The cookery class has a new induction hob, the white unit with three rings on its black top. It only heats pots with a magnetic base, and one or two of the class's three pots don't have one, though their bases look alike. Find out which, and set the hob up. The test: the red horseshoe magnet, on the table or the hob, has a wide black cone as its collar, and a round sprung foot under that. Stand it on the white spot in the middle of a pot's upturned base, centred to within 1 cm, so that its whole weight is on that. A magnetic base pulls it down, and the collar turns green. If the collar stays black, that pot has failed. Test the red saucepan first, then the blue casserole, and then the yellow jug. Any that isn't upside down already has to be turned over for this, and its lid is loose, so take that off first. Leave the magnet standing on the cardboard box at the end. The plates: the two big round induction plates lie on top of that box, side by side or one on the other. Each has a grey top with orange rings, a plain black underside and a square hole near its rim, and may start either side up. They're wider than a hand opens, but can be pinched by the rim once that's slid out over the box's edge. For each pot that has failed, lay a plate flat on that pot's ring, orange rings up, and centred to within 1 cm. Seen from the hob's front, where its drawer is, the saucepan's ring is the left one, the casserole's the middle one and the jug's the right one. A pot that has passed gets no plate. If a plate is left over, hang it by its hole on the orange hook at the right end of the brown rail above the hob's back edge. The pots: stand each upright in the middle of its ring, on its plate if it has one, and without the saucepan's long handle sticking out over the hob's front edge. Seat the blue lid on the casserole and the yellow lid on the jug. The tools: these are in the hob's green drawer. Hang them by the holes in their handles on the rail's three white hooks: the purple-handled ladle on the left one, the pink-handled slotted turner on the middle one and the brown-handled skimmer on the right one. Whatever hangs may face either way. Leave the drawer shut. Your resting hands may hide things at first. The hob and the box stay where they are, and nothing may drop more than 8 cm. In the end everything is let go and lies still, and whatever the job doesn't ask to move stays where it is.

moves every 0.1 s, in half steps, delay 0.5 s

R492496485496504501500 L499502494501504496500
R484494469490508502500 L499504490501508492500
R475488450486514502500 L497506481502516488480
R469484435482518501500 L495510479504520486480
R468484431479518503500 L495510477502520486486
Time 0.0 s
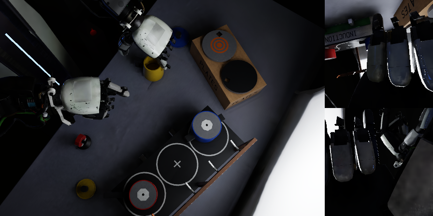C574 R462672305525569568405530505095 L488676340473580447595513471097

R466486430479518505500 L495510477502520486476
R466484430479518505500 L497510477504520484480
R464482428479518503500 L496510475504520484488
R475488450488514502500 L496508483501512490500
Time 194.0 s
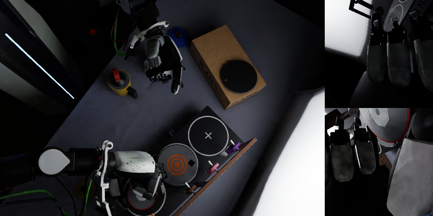C574 R490671241506597477407497464070 L501653316544433440546574451091

R526476571512498518490 L497514467491504495500
R525476575512496518490 L496538471491502495500
R527476577513496518490 L496550471490502497500
R529476579513496518490 L495548479494502499500
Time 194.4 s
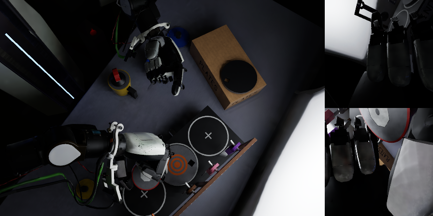C574 R493667254494599487408489462070 L501650313540429442548570448091

R529474579513498520490 L496546487
R527474579511498520490 L497544493
R525476575512496518490 L498526498
R524478568510496516490 L498510498
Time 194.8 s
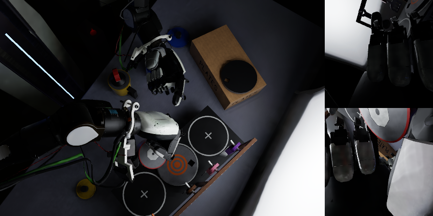C574 R496663267481598496410480460070 L501653307536424446550565442091

R520482556508498513490
R518486545506498511490
R513490534505498509490
R510492528503498507490
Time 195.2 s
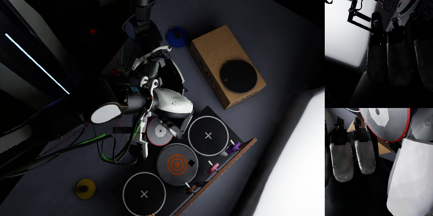C574 R500659280467594505414472457070 L501661305535423447550563441091

R509494524503500505490
R507494521503500505490
R505496519
R506496517503500505490
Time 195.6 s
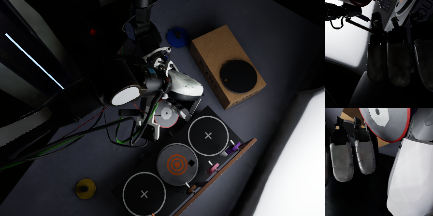C574 R503656289460591509417468454070 L501662305535423447550564441091

R506496517
R506494515501500504490
R504494515
R502496510
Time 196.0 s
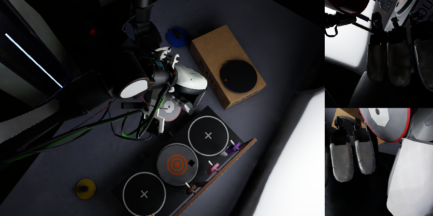C574 R504655293456589511418466453070 L501662305536423447550564441091

R503500508
R501500504
hold
hold
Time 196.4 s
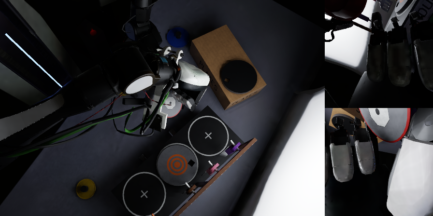C574 R505654295454588513419464453070 L501662305536423447550564441091

R499500504
R499500504
hold
hold
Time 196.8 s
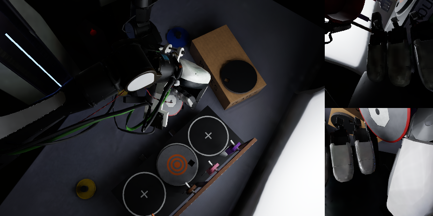C574 R505654296454588512419464453070 L501662305536423447550564441091

hold
L499494492500500498500
L501486482505500495500
L502474472505500495500
L505466468504500499500
L506470475
L505478482
L501490492500500500460
L499496496500500500460
L498498498500500500460
